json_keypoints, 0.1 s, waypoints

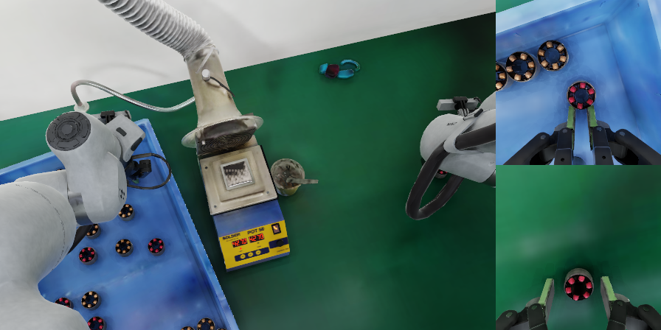R 544 -535 21, 17 -3 -99, -20 -98 0, 60. L 717 167 27, 27 -9 -96, -14 -99 5, 18. Camera 184 39 893, 49 -14 -86, -28 -96 0
{"right": {"points": [524.2, -531.6, 139.6, 552.3, -496.0, 21.5, 536.5, -574.7, 21.3]}, "left": {"points": [684.2, 177.4, 141.9, 714.1, 148.1, 27.8, 719.3, 185.9, 25.9]}}

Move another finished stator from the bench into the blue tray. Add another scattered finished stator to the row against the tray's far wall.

{"right": {"points": [523.5, -531.4, 139.1, 551.6, -495.4, 21.0, 535.7, -574.8, 20.8]}, "left": {"points": [715.0, 165.0, 143.7, 745.5, 137.2, 29.5, 751.2, 174.7, 28.2]}}
